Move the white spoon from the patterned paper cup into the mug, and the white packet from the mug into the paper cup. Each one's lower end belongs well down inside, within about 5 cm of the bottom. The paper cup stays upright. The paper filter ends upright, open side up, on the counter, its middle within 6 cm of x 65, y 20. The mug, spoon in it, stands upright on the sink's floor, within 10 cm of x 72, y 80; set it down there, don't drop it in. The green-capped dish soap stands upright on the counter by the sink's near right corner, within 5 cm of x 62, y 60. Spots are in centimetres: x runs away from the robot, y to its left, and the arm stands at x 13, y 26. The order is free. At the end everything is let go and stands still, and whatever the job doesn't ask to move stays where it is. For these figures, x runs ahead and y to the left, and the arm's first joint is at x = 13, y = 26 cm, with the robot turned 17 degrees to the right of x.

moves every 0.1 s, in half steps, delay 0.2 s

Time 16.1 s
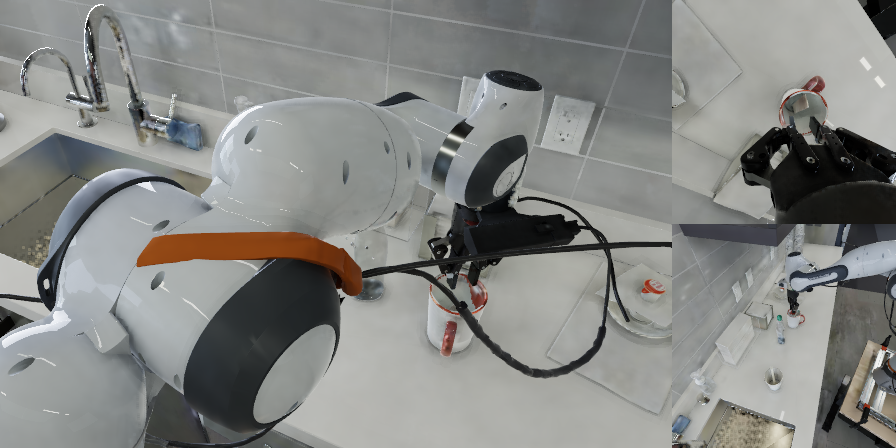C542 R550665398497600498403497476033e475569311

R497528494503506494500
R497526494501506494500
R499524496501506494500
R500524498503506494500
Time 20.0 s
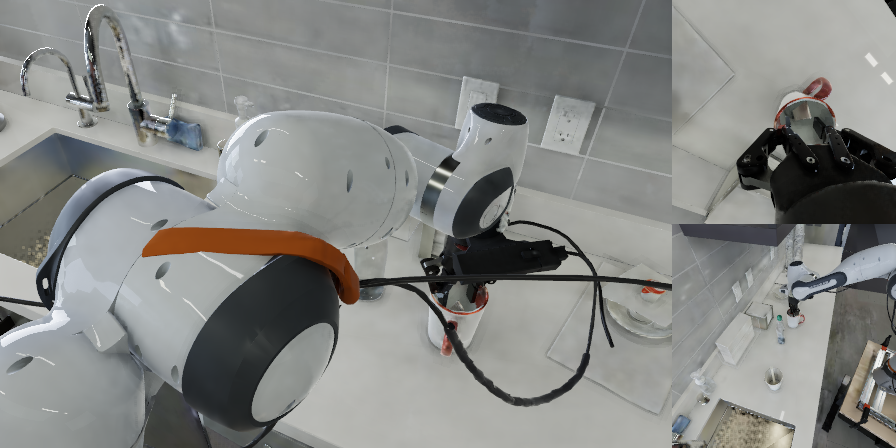C542 R550673397500600500402500479046e475568311

R500498500500500500540
R500498500500500500540
R500498500500500500540
R500498500500500500540
R498500500500500500540
R498488498500500500540
R498476498500500500540
R498476498500500500540
R496480497498500500540
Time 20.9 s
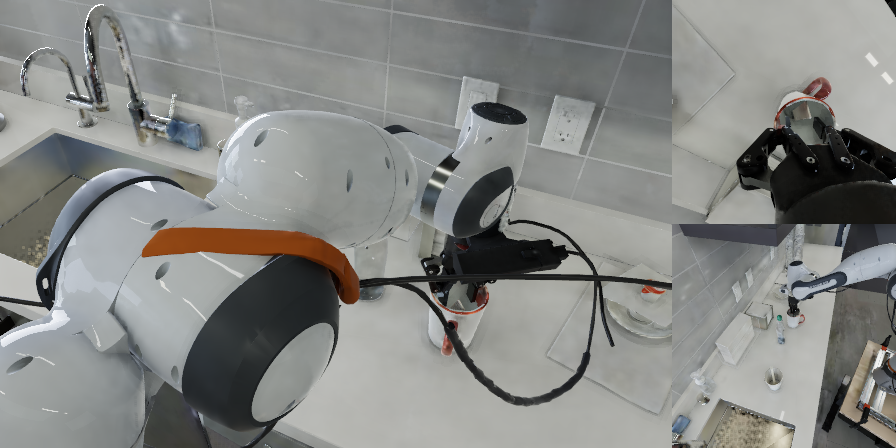C542 R550673397500600500402500479046e475568311

R493486493498500502540
R491490491498500502540
R491492491498500502540
R491492491498500502540
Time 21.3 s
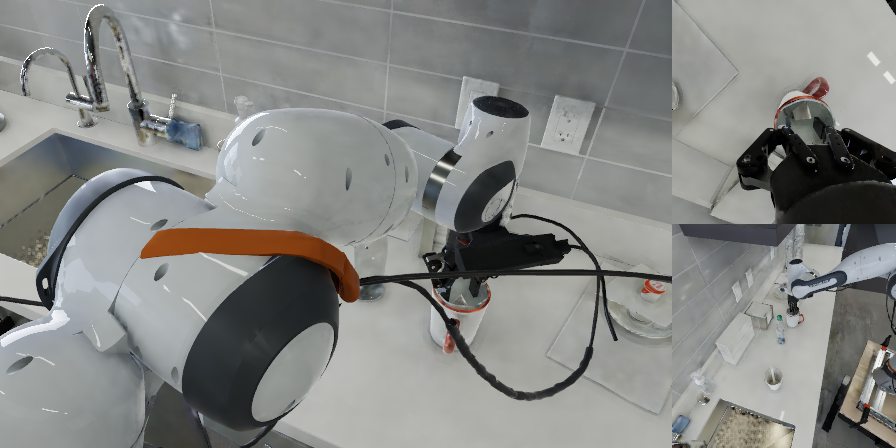C542 R551671398501600501402501479046e475568311

R491492491498500502540
R493494491498500502540
R493496493498500502540
R495500495500500500540
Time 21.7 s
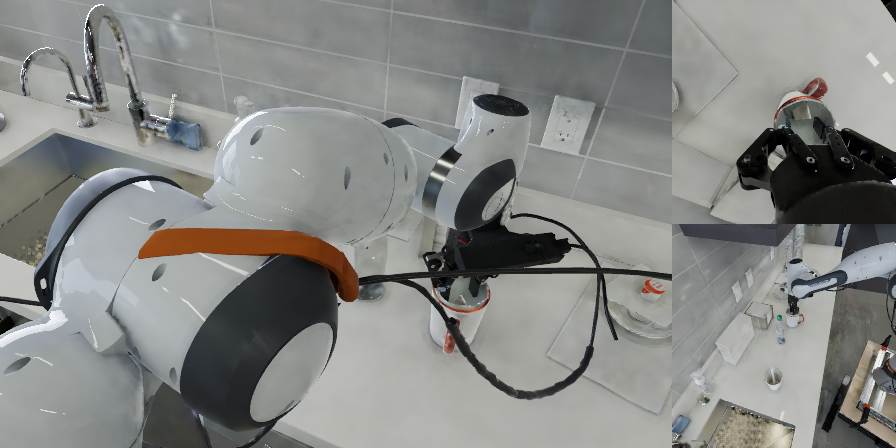C542 R550670397500600500402500479046e475568311

R496502497500500500540
R497504496500500500540
R497504496500500500540
R497504496500500500540
R498504498500500500540
R498502498500500500540
R500500500500500500540
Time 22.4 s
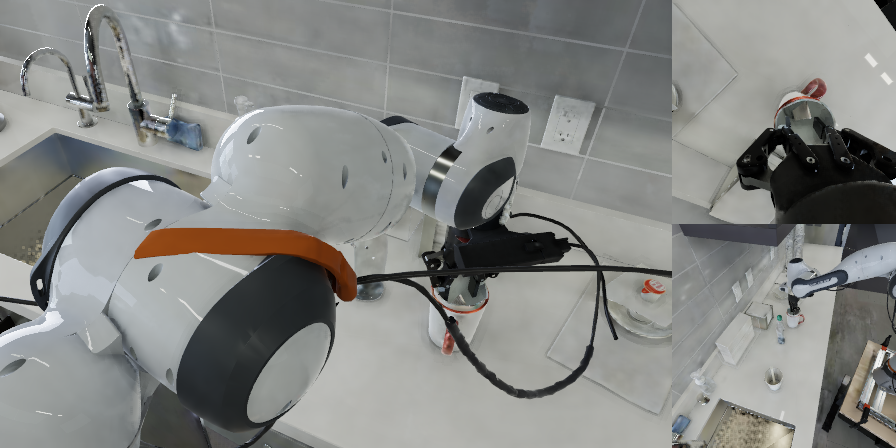C542 R550670397500600499402500479046e474568311

R500500500500500500540
R500500502500500500540
R500500502500500500540
R500456500504500497540
R499412496508500497540
R497372494510500497540
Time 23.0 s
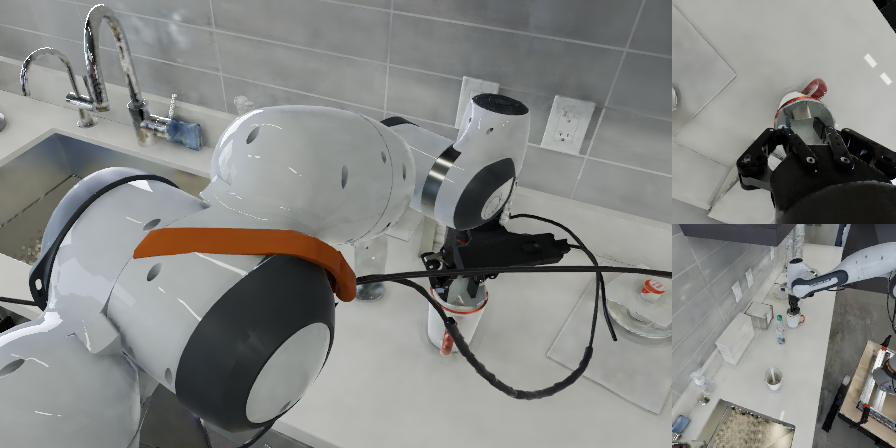C542 R550670397500600499402500479046e473567310

R495348491510500497540
R491342491512500496540
R487346494512498498540
R465392493508480501540
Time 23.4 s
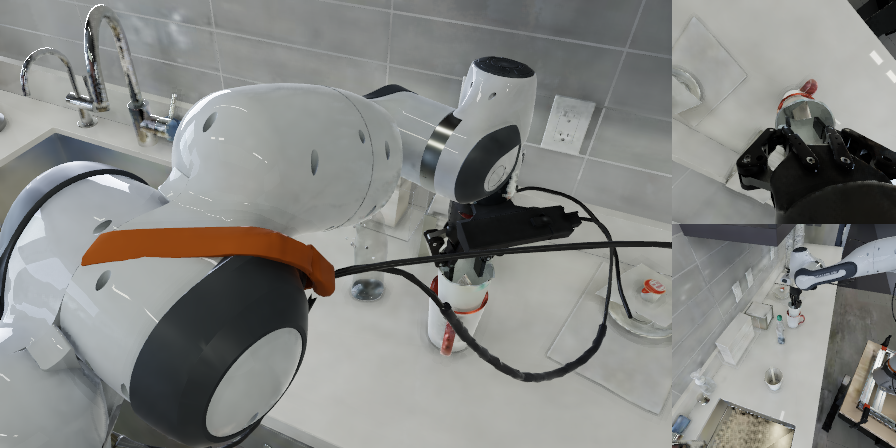C542 R550650395504600503402505480046e469562305

R446436491504464501540
R430480491500450502540
R420508488499444504540
R416522487497440504540
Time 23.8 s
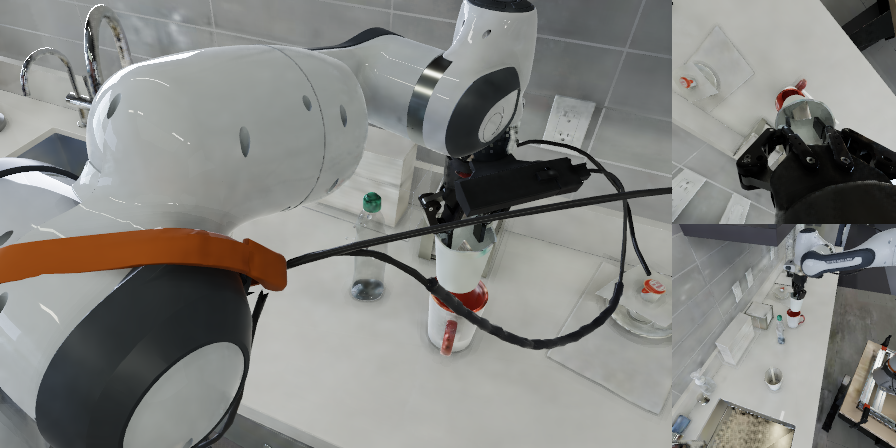C542 R543636394506600506405507469046e462557299

R415524485498440502540
R417532485498438502540
R419538485500438500540
R430542487502438500540
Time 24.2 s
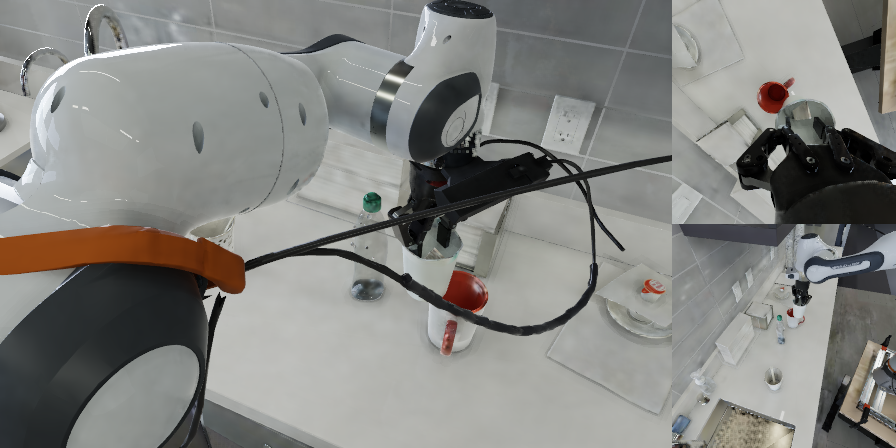C542 R530640391502600502418503443046e457555295

R440542490504438499540
R446544489504438499540
R450546490504440501540
R448550491504440501540
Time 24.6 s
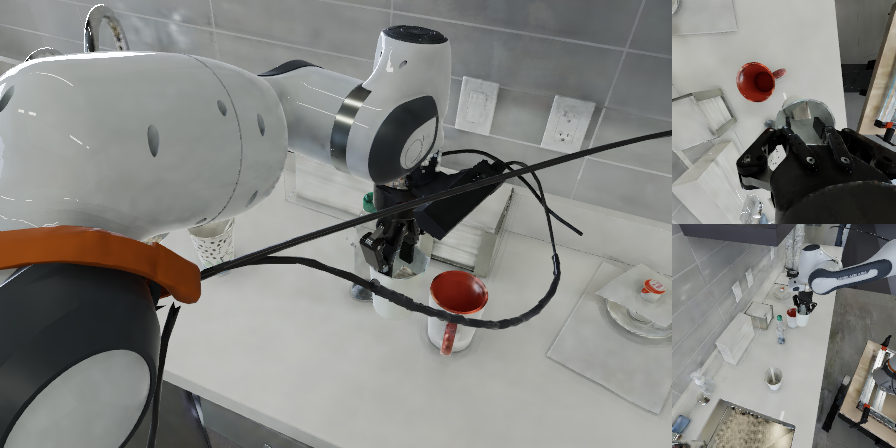C542 R520647388502600499438501422046e452553292

R447552493504440501540
R447554493504438501540
R447554495504438503540
R459558497506450503540
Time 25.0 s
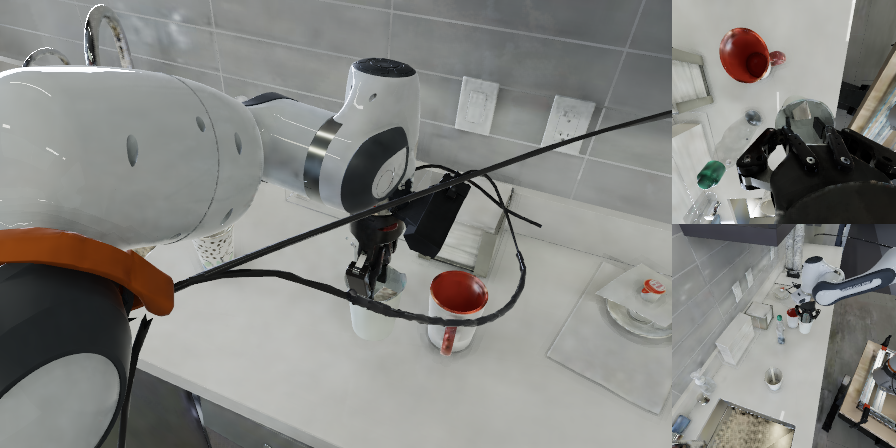C542 R511656384501600497462498407046e449552290

R474556503506464503540
R485552508508476501540
R492542513508482501540
R498534518508488501540
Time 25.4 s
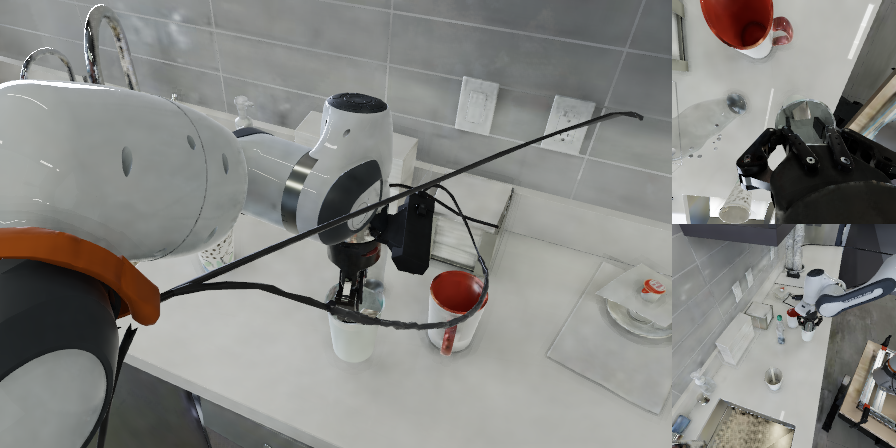C542 R505665381501600496481496402046e448552290

R503530522508492501540
R505526524508494501540
R507524525506494501540
R507518525506494501540
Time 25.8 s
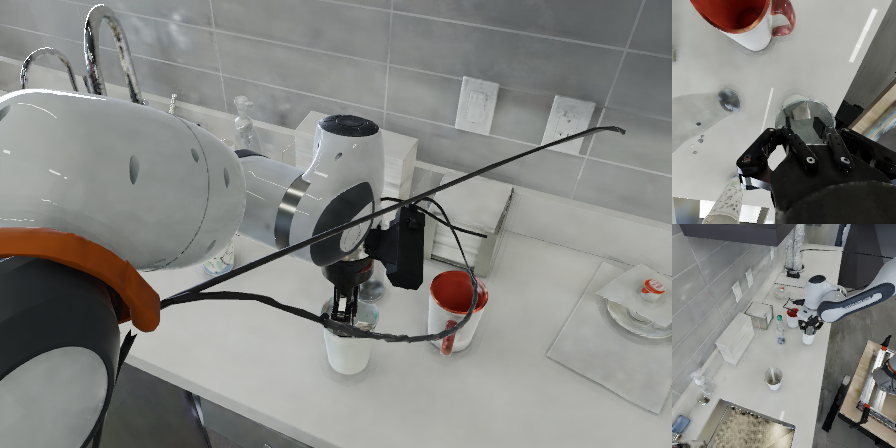C542 R504670380501600497484497401046e448552290

R510516527506494501540
R510518527506494501540
R510516527506494501540
R510514527506494501540
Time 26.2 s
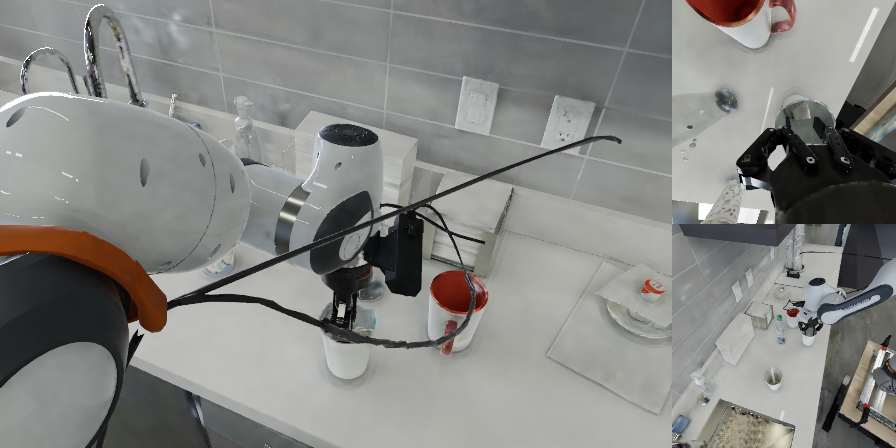C542 R504672380501600497484497401046e449552291

R512512527506494501540
R512508527506494501487
R512506527506494501487
R512504527506494501487
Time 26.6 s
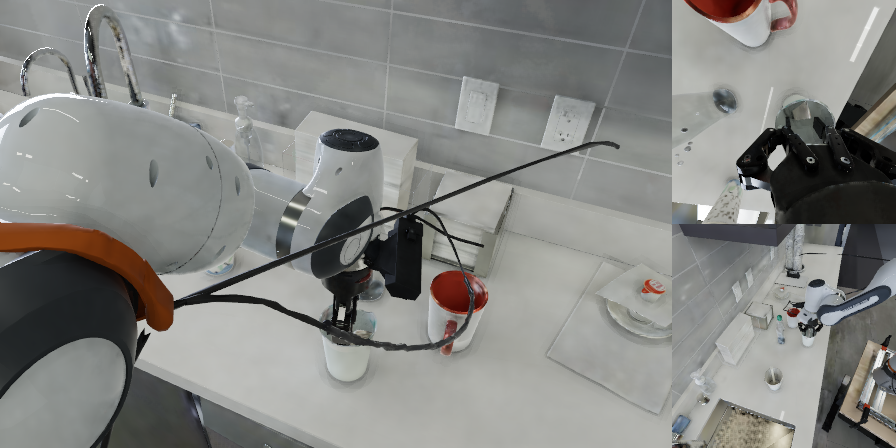C542 R504674380500600497484497401046e449552291

R512502527506494501490
R512502527506494501490
R509502523506496501490
R507500519
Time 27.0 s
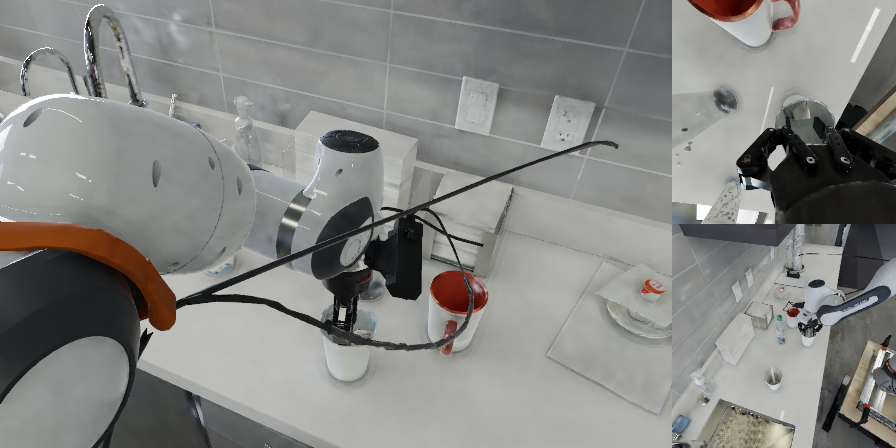C542 R504674381501600498486498401046e450552292

R504500514
R503498508
hold
hold
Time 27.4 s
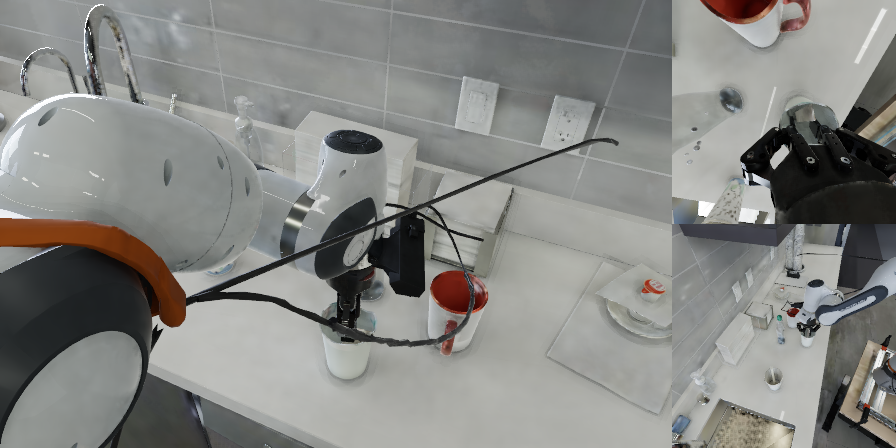C542 R505675383500600500487500401033e451553293

hold
R497500496
R497500496
R497500496
R497500496
R497500496
R497500496
R497500496
R497500496
R497500496
R497500496
R499500496
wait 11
R498450498
R498402498
R477382521500498500500
